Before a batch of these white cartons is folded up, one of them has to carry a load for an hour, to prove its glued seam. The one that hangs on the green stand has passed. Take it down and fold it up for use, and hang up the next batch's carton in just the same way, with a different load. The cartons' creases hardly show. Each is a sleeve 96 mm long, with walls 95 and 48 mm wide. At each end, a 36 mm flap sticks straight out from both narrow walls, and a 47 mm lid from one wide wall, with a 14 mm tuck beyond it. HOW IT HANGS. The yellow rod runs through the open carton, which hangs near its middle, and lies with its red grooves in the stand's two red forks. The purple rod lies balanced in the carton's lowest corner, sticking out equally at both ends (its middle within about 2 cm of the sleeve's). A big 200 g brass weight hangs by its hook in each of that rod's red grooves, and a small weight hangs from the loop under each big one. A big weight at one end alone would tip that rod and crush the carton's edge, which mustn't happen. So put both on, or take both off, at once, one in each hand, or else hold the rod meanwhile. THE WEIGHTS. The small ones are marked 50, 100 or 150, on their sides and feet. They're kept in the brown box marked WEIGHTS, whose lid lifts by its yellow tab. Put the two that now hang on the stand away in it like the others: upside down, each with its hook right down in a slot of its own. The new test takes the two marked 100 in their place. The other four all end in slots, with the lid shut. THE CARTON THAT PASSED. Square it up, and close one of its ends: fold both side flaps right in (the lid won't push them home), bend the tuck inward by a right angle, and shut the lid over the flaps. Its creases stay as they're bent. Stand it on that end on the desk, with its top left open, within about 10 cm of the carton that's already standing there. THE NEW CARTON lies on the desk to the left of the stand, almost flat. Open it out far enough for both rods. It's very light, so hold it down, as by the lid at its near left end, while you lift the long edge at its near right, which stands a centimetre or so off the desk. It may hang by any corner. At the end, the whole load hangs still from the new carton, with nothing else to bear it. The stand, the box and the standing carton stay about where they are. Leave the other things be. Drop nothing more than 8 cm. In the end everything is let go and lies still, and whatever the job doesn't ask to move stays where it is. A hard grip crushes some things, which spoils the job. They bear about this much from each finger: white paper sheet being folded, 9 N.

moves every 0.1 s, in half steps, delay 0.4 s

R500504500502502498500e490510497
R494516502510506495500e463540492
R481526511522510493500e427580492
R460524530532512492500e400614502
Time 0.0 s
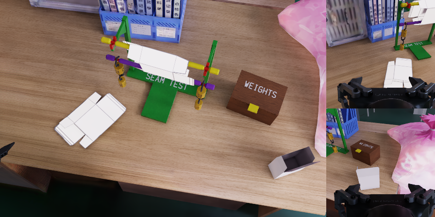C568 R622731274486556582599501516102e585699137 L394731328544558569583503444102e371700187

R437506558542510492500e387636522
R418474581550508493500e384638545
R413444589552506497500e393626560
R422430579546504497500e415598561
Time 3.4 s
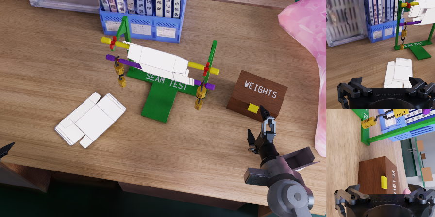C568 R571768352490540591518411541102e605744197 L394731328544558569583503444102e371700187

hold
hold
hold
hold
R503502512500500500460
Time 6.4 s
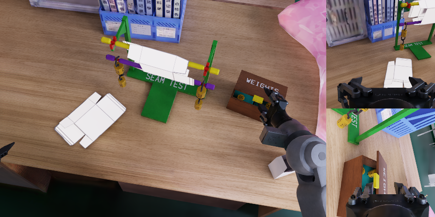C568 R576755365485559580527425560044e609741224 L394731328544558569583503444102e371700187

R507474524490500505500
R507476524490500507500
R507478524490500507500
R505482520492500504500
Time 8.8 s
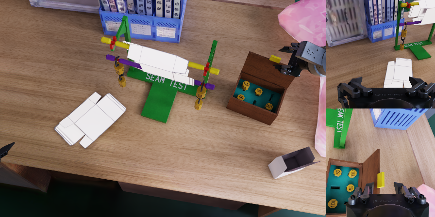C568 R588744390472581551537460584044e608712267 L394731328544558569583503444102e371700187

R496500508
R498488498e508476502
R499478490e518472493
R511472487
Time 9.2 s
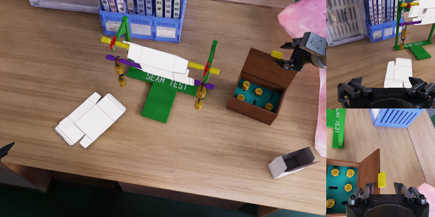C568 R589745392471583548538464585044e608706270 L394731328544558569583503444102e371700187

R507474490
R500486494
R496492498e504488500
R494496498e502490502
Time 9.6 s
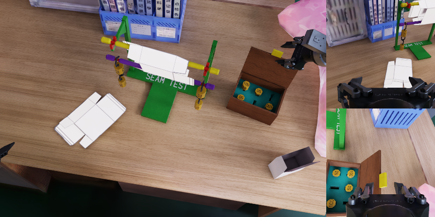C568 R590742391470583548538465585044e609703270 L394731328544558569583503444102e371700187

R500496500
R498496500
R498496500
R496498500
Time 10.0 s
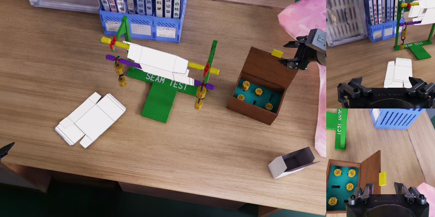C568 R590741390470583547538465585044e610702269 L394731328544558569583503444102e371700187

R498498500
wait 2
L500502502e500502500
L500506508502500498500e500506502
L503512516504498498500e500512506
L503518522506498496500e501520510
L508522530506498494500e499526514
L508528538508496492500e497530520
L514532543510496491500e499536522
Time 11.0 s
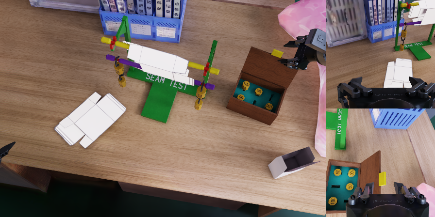C568 R590740390470583547538465585044e610702269 L394732330544556570584503445102e371701188

L521538549510496491500e499540526
L527540555509496489500e498542532
L531542558509496487500e500544536
L538544562511494487500e500546538
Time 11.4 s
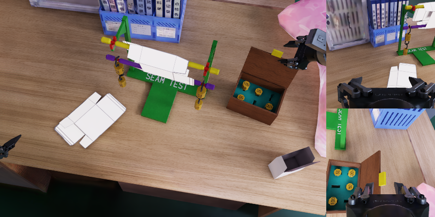C568 R590740390470583548538465585044e610702269 L397738337545550574585502447102e371707192

L546546566511494489500e502546542
L556546565511496489500e503546548
L564542567511496487500e503546554
L570544564509496487500e503544556
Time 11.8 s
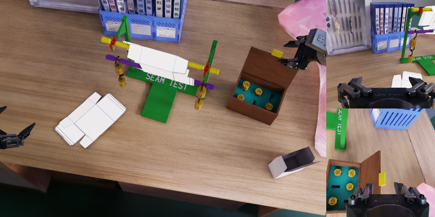C568 R590740390470583548538465585044e610702269 L403746349546540580587499450102e371716199

L576542562509496489500e503540560
L581540560510496491500e504538564
L587538555510496491500e506536566
L589534551510496491500e506532568
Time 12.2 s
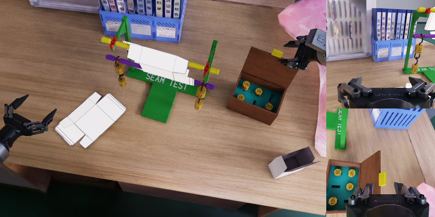C568 R590740390470583548538465585044e610702269 L416754363546529584588496453102e372725209

L589532545508496492500e506526570
L586530541508498494500e506522572
L584528535508498496500e506516572
L580528528506496498500e506512570
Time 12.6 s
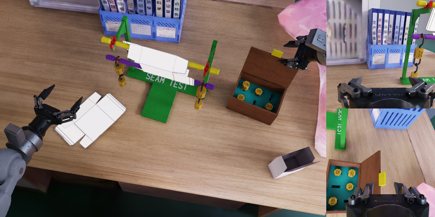C568 R590740390470583548538465585044e610702269 L433761375544519588590494457102e373732222

L575526522506496500500e506508568
L567522518508498500500e506504568
L559522515506498500500e506498566
L549524509506496502500e505496562
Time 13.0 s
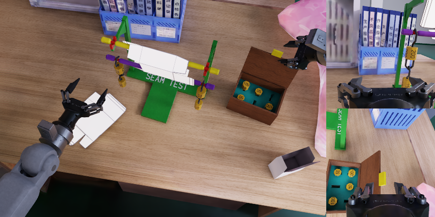C568 R590740390470583548538465585044e610702269 L450766383541512590591492459102e374736236

L540520508506496502500e505492558
L532520504506496504500e505490554
L522518505506496504500e505488550
L516518501504496504500e505486546
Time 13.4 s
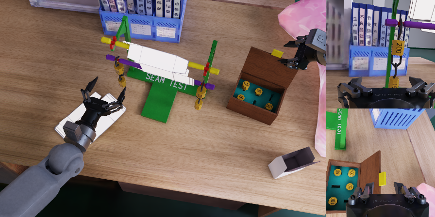C568 R590740390470583548538465585044e610702269 L462770386539507592592494462102e375736250

L508516502504496504500e502484542
L506512502506498504500e502486538
L500512502504496504500e504486534
L496512502504496504500e502488528
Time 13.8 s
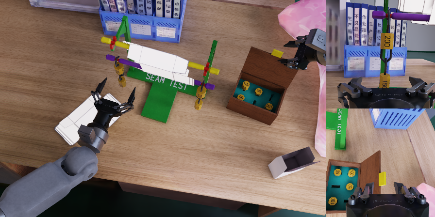C568 R590740390470583548538465585044e610702269 L467773387535504593594497465102e376734260

L496508502e501488524
L494508502502498504500e501490518
L492504502e501492512
Le500496508
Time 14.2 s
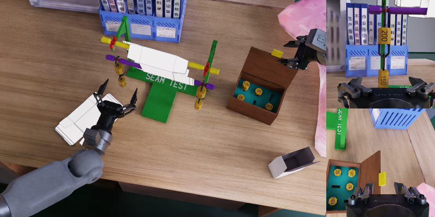C568 R590740390470583548538465585044e610702269 L468775387533501594594500467102e377732267

L496502502e500498504
hold
hold
hold
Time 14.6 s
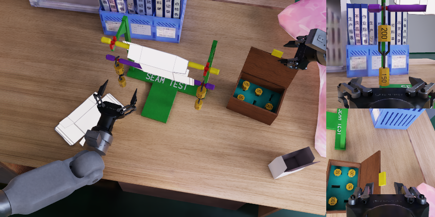C568 R590740390470583548538465585044e610702269 L467776387532500595595502468102e377730270

hold
R500498502502500500500e504498496
R500492502512496497500e521500475
R496484498526492497500e541504446
R481486483534488498500e558508419
R460494460534486500500e562506400
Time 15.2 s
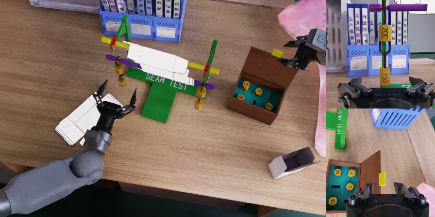C568 R590740390470582548538464585044e612702267 L467776387532500595595502468102e377730270

R434500438532484506500e560500390
R419506418527486511500e552494389
R419514410519488515500e540488400
R427512420511490515500e528486420
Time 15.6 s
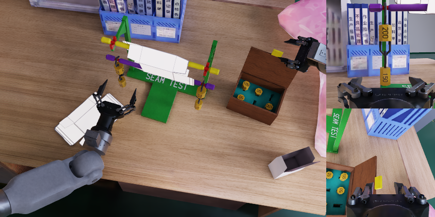C568 R587735389467569564533445577044e620702254 L467776387532500595595502468102e377730270

R455514444505496510500e515490451
R479508475e505496480
R491506490
R498502498
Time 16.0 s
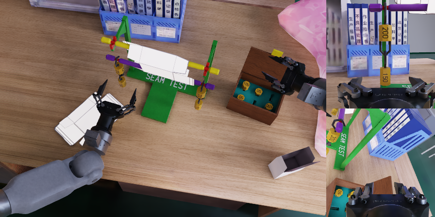C568 R572735374455554571534437570044e629700237 L467776387532500595595502468102e377730270

R498502498
R498502498
R498502498
R498504498
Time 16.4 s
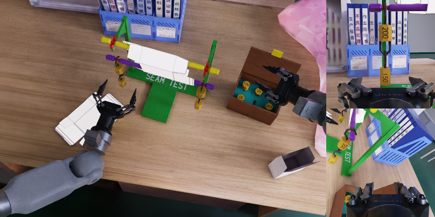C568 R570736371454553571535437569044e630699232 L467776387532500595595502468102e377730270

R498504500
hold
R494506500e498504502
R478524499502500502500e496516500
R456550498506498506500e492532498
R429572490509498510500e488550495
R415586479511500513500e483562487
R398586466513500517500e479570479
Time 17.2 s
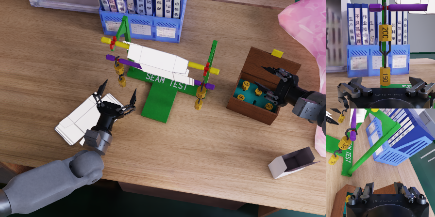C568 R569737371454552572536436568044e630702231 L467776387532500595595502468102e377730270

R393584452513504521500e474576469
R392572440514506527500e470578460
R400560428512508529500e467576450
R416544425512512529500e467568444
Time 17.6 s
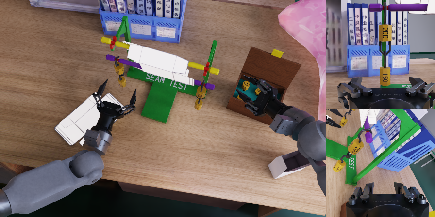C568 R554753369451541577542433562044e627712228 L467776387532500595595502468102e377730270

R430526426512514529500e467560442
R446516429508514528500e469550444
R461508440505514524500e471538450
R475502453505512518500e478528461
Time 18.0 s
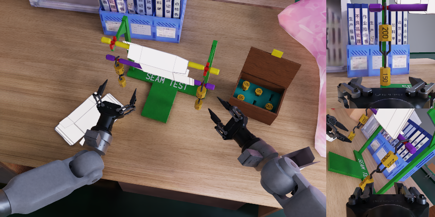C568 R536764356451522585559437550044e621726220 L467776387532500595595502468102e377730270

R484500471503508512500e487516475
R493498490e493508490
R496496500
R498496502
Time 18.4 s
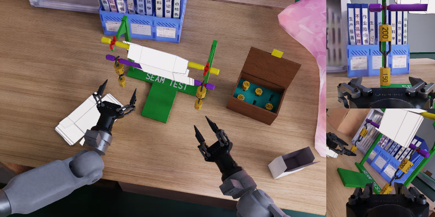C568 R528766344458510590573445540044e616734210 L467776387532500595595502468102e377730270

hold
hold
hold
R500498504e498502504
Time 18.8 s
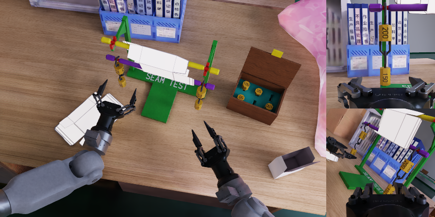C568 R527766343459508591575447539044e614736209 L467776387532500595595502468102e377730270

R499494514502506508500e493510512
R500492528505512518500e483520527
R496494540505518526500e476528541
R501496550506524530500e469532554
R499500552506526532500e461534562
R501510552504528532500e458532570
R501518550500530532500e452528579
R501526546498532530500e449524583
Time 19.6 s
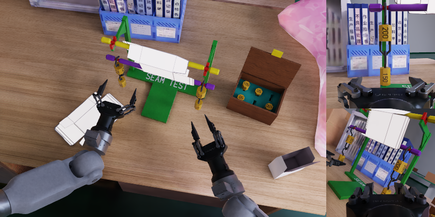C568 R527763351471498596588460526044e610741216 L467776387532500595595502468102e377730270

R500530538497532526500e447518583
R498536530497530522500e446512581
R497534522497528518500e450506577
R499532516495526512500e456500569
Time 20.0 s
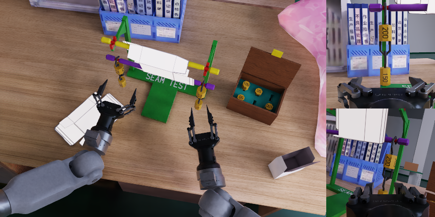C568 R529766361496493600599483503044e601746230 L467776387532500595595502468102e377730270

R499526510496520508500e463496556
R500518506498514506500e472496542
R502512504498508502500e483496525
R500504504e493498512
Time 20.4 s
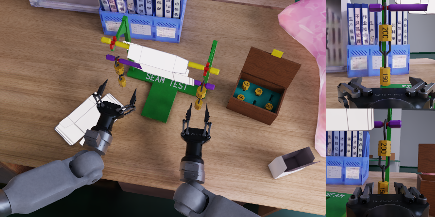C568 R530773365519497598598498481044e591749244 L467776387532500595595502468102e377730270

hold
hold
hold
hold
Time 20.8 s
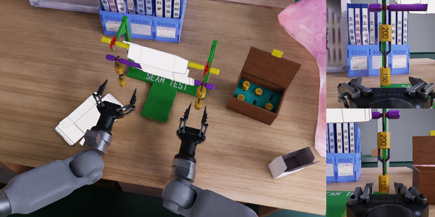C568 R530775365525499597597500475044e587748251 L467776387532500595595502468102e377730270

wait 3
R500500502500500500492 L500498500500500500492
R500500504500500500492 L498496500500500500492
R500500504500500500484 L498496500500500500484
R500500502500500500484e493512486 L500498498502500500484
R500500500500500500484e493512486 L502498498502500500484
R502504498498502500484 L502500500500500500484
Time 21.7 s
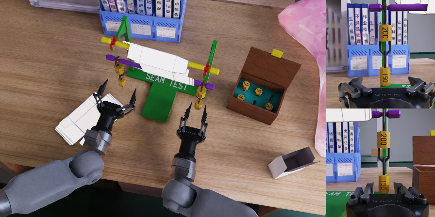C568 R530776366526499597597500474038e586748251 L466776387532501595595502468095e377730270

R500502500500500500485 L500502500500500500484
R498502500500500500492 L500500500500500500484
R500502500500500500492 L500500500500500500484
R502500500500500500492 L500500500500500500484
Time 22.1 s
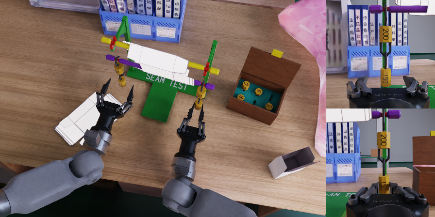C568 R530775366526499597597500474023e586749250 L466776387532500595595502468074e377730270

R500500500 L500500500500500500484
L500500500500500500484
L500500500500500500484
L500500500500500500484
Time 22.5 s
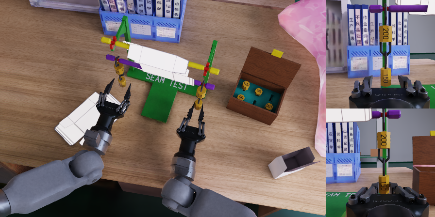C568 R530775366526499597597500474023e586749250 L466776387532500595595502468052e377730270

L500500500500500500484
L500500500500500500484
L500500500500500500485
L500500500500500500486
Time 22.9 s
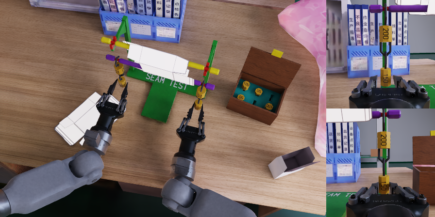C568 R530775366526498597597500474023e586749250 L466776387532500595595502468030e377730270

L500500500500500500492
R500488500 L500488500500500500492
R500476500 L500476500500500500492
R502478500 L500476500
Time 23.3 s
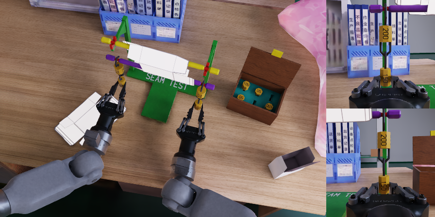C568 R530775366526498597597500474023e586749250 L466776387532500595595502468023e377730270

R500482492e494516472 L497484490
R495490480e490524461 L493492478
R492500470 L490496472
R493496480 L497496478
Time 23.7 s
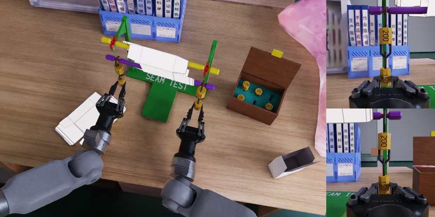C568 R529774366525499597597500475023e586750248 L466774387532501595595502468023e375728270

R495494480 L497496478e493502482
R493496476e488520463 L495496474e491502478
R491498476e486524457 L493498478
R503504478488494503490 L503498482488496503490
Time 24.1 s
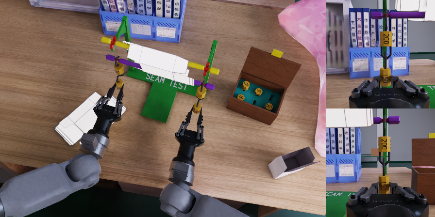C568 R528773362526499597597500474023e585753243 L464774383532501595595502468023e373727268

R505498480480486501490 L513500481474494505490
R513490485486490501490 L521492481480498501490
R511488487486488501490e539484474 L521486483480496501490
R509494483480484501490e546478471 L517500481472494504490
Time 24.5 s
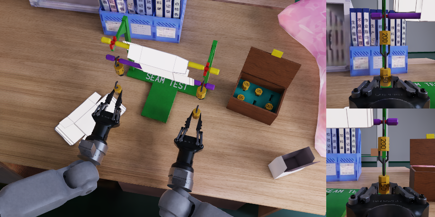C568 R527775357524503597597499476023e586754237 L463776378530505595595503470023e372726265

R515492483484490501490 L521486485482498501490
R509490483486490501490 L519488485482496503490
R509494483482486501490 L517500481472494506490
R513488489486488501490 L521488485480496501490
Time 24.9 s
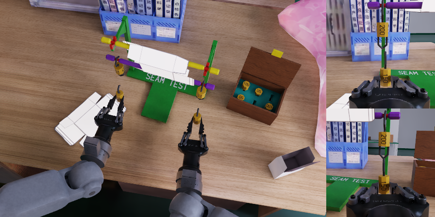C568 R529777353514518597599495487023e595751232 L466778374526526593596500474023e371724266

R513484489486488501490 L521486487482496501490
R509492483480486501490 L519500479472494506490
R513486489486490501490 L519490487480496503490
R512486491486488499490 L519490489482496501490
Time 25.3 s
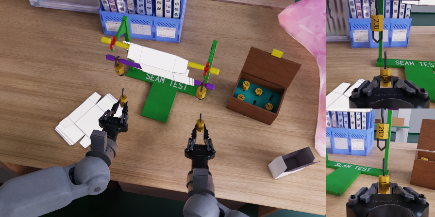C568 R532778349506531595600494496023e603745229 L468778370521541589597499477023e372724269

R511494485480484499490 L517502481474492503490
R514486491488490499490 L519492487480494501490
R514486491488490497490 L517492489480492499490
R507498484480484497490 L513502483474488501490
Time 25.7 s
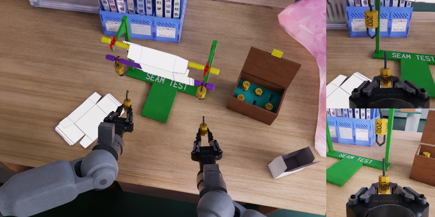C568 R533780344497546589600495506023e610739227 L471780365515558580598499482023e376727272

R514488495488488497490 L516496491482492499490
R514488495486488497490e529450520 L512498493482488499490
R511498483478484495490e534440528 L509506485474482499490
R514488497490490495490 L514498493484488497490e526492539
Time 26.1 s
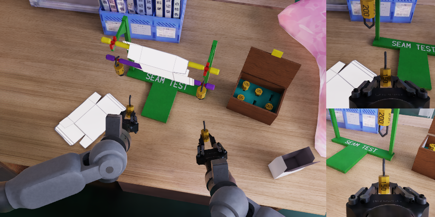C568 R535782340489559580598495517023e616732227 L474782360510572568599497489023e383731277

R510492495488488495490 L508500498484484497490e518480543
R507504482478482493490e520446531 L505508488476476495490
R520498491477482489490e525430545 L515506487477472491490
R522498493477482487490 L500504496482470495490e504408574
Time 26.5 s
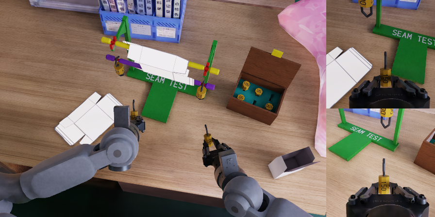C568 R537781338484568572596495526023e622722230 L477782357505582558600495498023e390733285

R518500491477480487490 L502506494482470493490
R522502493479480485490e507354586 L502506496483468491490
R524502497479480483490 L506508494485466491490e514468527
R522504497479480481490 L506508496487466491490e511472523
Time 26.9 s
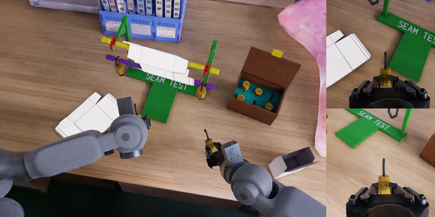C568 R538784332478581554591497540023e625709238 L480785352500591542598491519023e393722297

R516498505489488487490e475402557 L502502502494480494490
R514500503491488488490 L500502502494482494490
R512504493485484489490 L504504496492476492490
R510500499487488489490e457420551 L504504498494478492490e501472514
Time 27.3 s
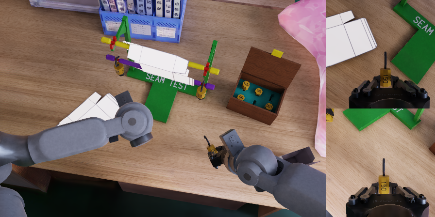C568 R540786328480591535584498554023e624686253 L481786350498595531589487543023e395715303

R514498505489488489490e451422549 L504506496494480492490e499464516
R510502501489486489490 L498502502494480494490
R512502503489488489490 L500504500492480494490
R508500502494492492490e454446533 L502502500496486496490
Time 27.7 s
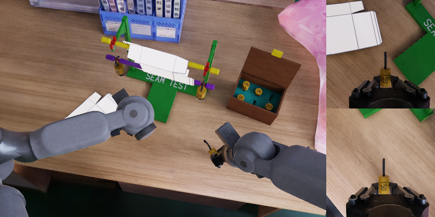C568 R542787326483596524579498562023e617670263 L483788348499597525581486556023e396713305

R510500503494494492490e456452529 L502502498496486496490e500488506
R510500499492492492490 L504502496494484494490e500488506
R508500504492490492490 L500502502496484496490
R506502504494490492490e448462529 L500502500496484496490
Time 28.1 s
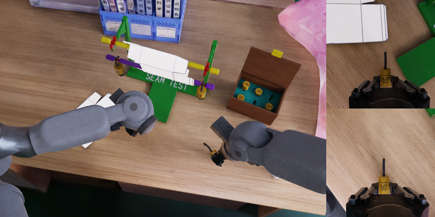C568 R543788324487598515573499568023e609659271 L483788348500598521573486567023e396710306

R506500506496494494490e447458525 L502502498496488496490
R506500506 L502504500498496498490
R506504508 L500508502
R502506506e463476514 L500508502
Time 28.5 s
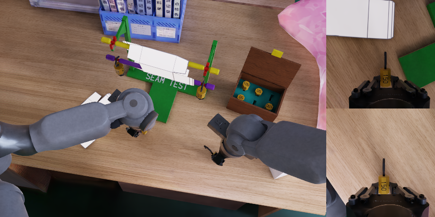C568 R544789323491599507569502573023e601653276 L483789347501598517564486576023e396709307

R500508506e451468519 L500510500
R506504506 L500510500
R504504508 L500510500
R502502506e470482510 L500506502
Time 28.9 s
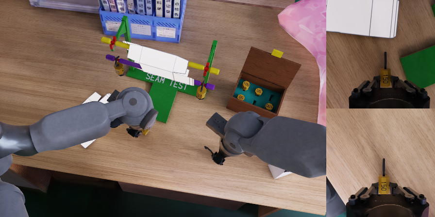C568 R544791323491599505569503573023e595649279 L483790347501599516562486577023e396710306

R500500506e470482510
R504498504
R502498502
R502498504
